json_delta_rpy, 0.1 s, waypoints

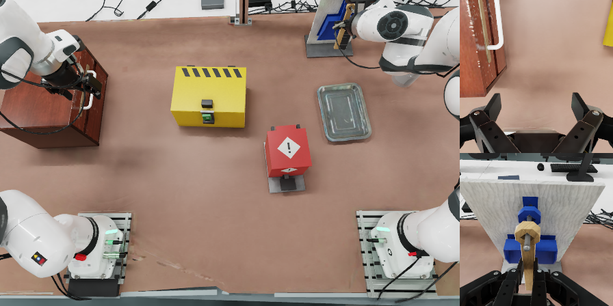R 744 -398 200, 71 0 -71, 0 -100 0, 18. L 404 483 303, 0 0 -100, -1 -100 0, 88. Camera -39 5 1038, 32 4 -95, -1 -100 -5

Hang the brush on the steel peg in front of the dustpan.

{"right": {"position": {"x": -0.1, "y": 0.9, "z": -0.8}, "rotation": {"roll": -0.1, "pitch": 0.7, "yaw": 0.3}, "grip": 0.57}, "left": {"position": {"x": -0.2, "y": 0.1, "z": -0.6}, "rotation": {"roll": 0.2, "pitch": 0.2, "yaw": -0.6}}}
